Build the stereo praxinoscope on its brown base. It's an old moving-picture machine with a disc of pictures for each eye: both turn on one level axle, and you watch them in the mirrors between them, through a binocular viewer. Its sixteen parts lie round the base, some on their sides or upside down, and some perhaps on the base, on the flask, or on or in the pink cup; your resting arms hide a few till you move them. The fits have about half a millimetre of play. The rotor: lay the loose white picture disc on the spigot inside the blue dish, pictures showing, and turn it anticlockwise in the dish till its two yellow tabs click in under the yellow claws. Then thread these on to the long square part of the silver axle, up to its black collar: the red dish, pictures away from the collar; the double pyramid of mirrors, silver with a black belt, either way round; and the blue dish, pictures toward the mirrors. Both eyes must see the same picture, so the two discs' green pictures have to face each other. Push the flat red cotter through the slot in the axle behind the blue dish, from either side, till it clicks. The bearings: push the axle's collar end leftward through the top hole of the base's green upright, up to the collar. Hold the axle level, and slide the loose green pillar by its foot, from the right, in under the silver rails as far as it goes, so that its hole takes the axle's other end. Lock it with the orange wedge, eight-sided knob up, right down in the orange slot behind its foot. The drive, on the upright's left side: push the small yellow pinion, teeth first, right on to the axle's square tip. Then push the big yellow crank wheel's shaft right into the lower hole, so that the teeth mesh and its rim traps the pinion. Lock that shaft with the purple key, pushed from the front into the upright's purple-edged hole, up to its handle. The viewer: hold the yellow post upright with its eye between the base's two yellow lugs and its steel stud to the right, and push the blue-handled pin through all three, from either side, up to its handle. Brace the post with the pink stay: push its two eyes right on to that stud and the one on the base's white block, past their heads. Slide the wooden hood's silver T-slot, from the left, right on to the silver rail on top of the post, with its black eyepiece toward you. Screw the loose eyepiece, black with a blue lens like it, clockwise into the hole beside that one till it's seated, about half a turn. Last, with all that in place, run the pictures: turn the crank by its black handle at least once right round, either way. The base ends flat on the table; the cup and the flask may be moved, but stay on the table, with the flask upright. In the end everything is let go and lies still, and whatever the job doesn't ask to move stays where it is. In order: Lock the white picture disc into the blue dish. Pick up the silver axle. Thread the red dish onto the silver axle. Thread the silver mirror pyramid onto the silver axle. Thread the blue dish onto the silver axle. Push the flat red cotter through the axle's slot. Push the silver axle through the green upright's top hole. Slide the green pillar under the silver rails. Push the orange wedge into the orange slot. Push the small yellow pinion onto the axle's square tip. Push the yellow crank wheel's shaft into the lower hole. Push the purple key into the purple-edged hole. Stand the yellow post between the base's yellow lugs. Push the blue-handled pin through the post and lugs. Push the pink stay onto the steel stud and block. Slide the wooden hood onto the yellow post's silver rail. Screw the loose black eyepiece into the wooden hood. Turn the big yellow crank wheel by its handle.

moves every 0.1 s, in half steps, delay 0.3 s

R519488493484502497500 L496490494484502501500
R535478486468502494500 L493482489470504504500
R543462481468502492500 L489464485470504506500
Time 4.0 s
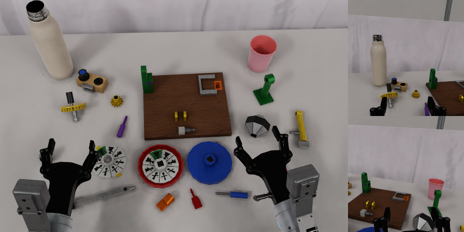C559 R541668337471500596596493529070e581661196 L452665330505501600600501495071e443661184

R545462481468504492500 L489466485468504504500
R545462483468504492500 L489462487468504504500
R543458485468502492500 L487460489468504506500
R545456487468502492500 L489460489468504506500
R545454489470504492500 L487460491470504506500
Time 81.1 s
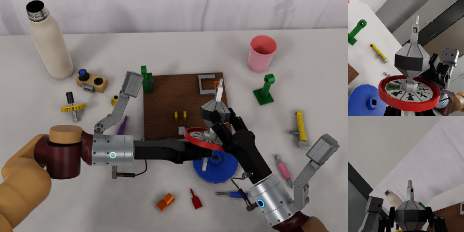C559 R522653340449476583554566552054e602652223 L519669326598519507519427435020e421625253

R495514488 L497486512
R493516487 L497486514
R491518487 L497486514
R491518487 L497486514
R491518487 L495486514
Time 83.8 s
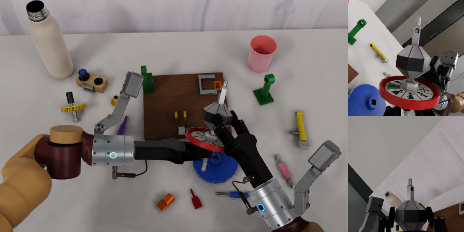C559 R523654338451475584555566552054e602653221 L519669326598519507519427435021e421625253

R491514491 L497484514
R491514491 L497484514
R491514491 L497484514
R491514491 L497484514
R491514491 L497484514
R491514491 L497484514
R491514491 L497484514
R491514491 L497484514
R491514491 L497484514
R491514491 L497484514
R491514491 L497484514
R490512493 L497484514
R492510493 L497484514
R488508495501492492500 L497484514
R484508495503486488500 L497484514
R482506495503484486500 L497484512
R480506495503484484508 L499486510
R480504493503484486500 L499486508
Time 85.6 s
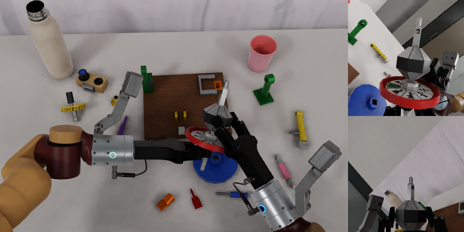C559 R523654338448475581555563555055e603652222 L518669326598519508519427435021e421625253

R480504493501484486500 L501486508
R484504493501488492500 L502488506
R489504491500494496500 L504488506
R489506491 L504490504
R489506491 L502490504
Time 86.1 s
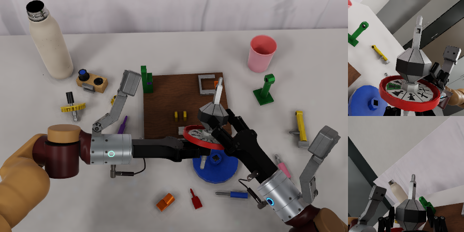C559 R521654339437479575555556562055e606649225 L518668327598518509519427435021e421625253

R489506491 L502490504
R489506491 L502490504
R489506491 L502490504
R489506491 L502490504
R489506491 L502490504
R489506491 L502490504
R489506491 L502490504
R489506491 L502490504
R489506491 L502490504
R496496500 L502490504
R503488508 L502490504
R498488506502490494500 L502492504
R492492503503486488500
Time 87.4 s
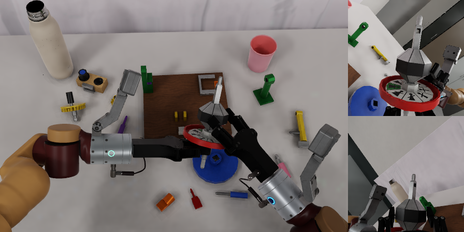C559 R521654339437480575555556562055e607648226 L518668327598518509519427434021e421625253

R488496501503484484500
R486496499505484484500 L500504498
R490498499505490490500 L500504498
R496498500502496496508 L500504498
L500504498
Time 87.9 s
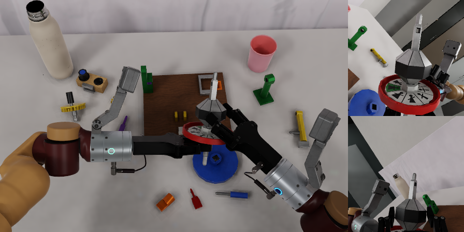C559 R519652339427484567553550569056e609646229 L518666328598517509519427434021e421625253

L500504498
L500504498
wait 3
R498498498500500500514
R498498500500500500513
R500500500500500502508
hold
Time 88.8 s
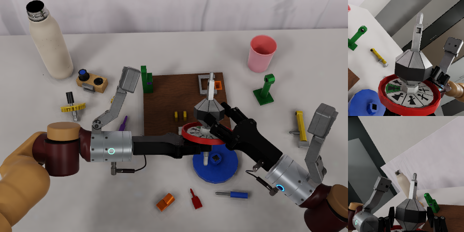C559 R518652339426485565552548570060e610645230 L518667328598517509519427434021e421625253

hold
hold
R508490505 L498498502514502507490
R513480509 L496498502529504512490
R515470511 L492492501533506512490
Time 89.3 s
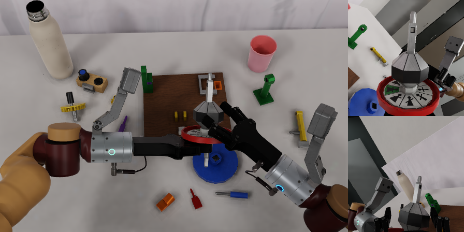C559 R518651339426485565552548571068e610645231 L518667327598517509519427434020e421624253

R515468513 L490494501533506514490
R537466517500504494474 L488492503529506512490
R559466520501506488474 L488492501523506510490
R567464521503506486484 L488494503521506509490
R567472519501508486500 L486492503521506509490
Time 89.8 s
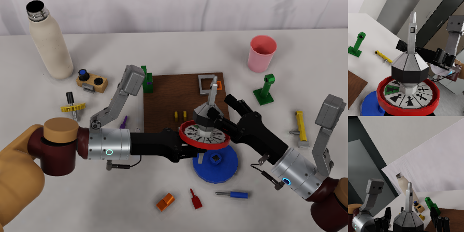C559 R522646341426486566553549569059e613642231 L516667328596527510523451416020e418621252

R571478517501508484500 L484490503522506507490
R569480515501508482500 L484492503522506507490
R569494511500510478500 L482494505521508509490
R570506505500510476500 L478492504523510512490
R560512502500508478500 L480492507521506509490
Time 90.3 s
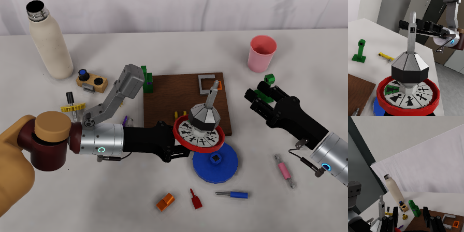C559 R539641346429497571564541565043e622633228 L512666329594533511522470407020e416618252

R547532493498508476500 L477490508521506509490
R539552487496508472500e516484477 L474490506525510512490
R525544486495506480500e509492483 L480490507520508507490e492498493
R509544483497506482500 L480492505518506507490e494500494
R500558478498506476500 L476490506519508509490
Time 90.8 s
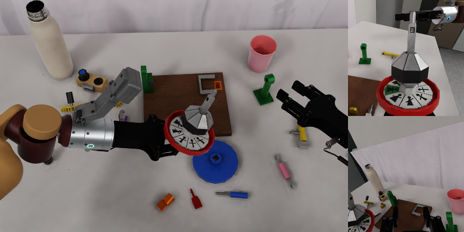C559 R553647345436513576576526559043e628625224 L506665330591540512516493402020e414615251

R494562474496504478500 L475488508519508509490
R484560473495502482500 L475490510519508509490
R474562472495502480500 L471494508519508509490
R468562470495502482500 L473490508519508509490
R460554469495502486500 L471490508519510509490
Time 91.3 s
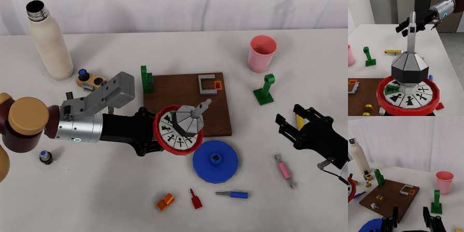C559 R554660341445526579583512554043e629625222 L500663332588546512508510401020e412613251

R456554471495502486500 L471490508521510509490
R452550471497500488500 L471492510519508509490
R448546472498500494500 L473492508519510509490
R442544474 L471492508521512511490
R444544474 L471490508519510511490
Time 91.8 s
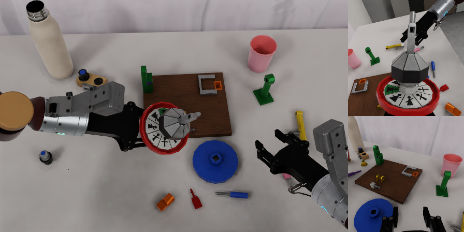C559 R545675334452537579585500552043e625631222 L494662333585551513497528404020e411610250

R442540476 L473490510517510509490
R438536476e462544495 L473490508519512509490
R438532476e460542495 L473492508519510509490
R465520486 L469490510521514511490
R488508495 L463490512525518516490
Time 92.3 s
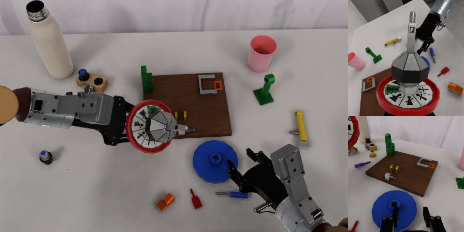C559 R530684328452537579585499552043e619639223 L487660335581557513483544412020e410607250

L467488512527518516490
L469488510525518514490
L469490510525518514490
L473492510523518514490
L485492507514512507490
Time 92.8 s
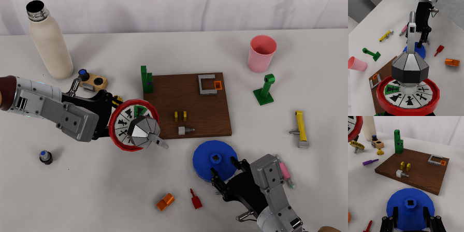C559 R526687327452537579585500552043e615643222 L479658336575564513463559428020e410605251

L490492505514510507490
L486494503517514511490
L488492503515514509490
L490492505517518511490
L489492507521522513490
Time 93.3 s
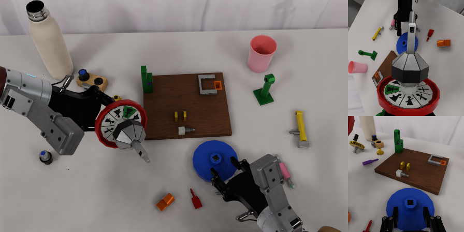C559 R526687327452537579585500552043e615643222 L474658338570570514447564444020e410603252

L493490508523522514490
L494492506523522514490
L502492502514514507490
L506492500
L504496500
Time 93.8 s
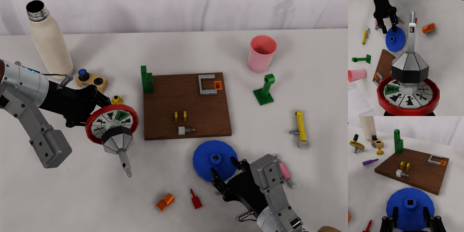C559 R526687327452537579585500552043e615643222 L470657338563576515430564468020e411601253

L502496500
L502496502
L502496502
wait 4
R495504510
R491508519
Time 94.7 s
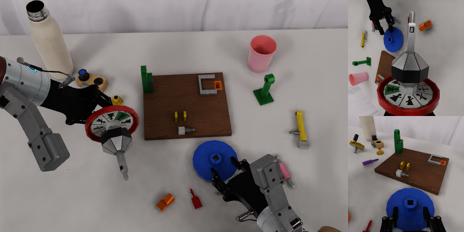C559 R526687327452537579585500552043e614643222 L471656339563576515429564471020e411601253

R489508519
R491504511
R493502510
R491502511
R491504511
R493502510
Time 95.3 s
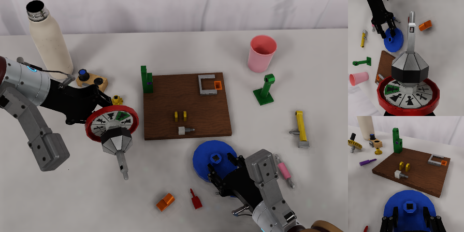C559 R524689330452538579586500552043e612645224 L471656339563576515429564471020e411601253

R493502510
R493502510
R494502506500500500460
R498500502500500500460
R498498500500500500472
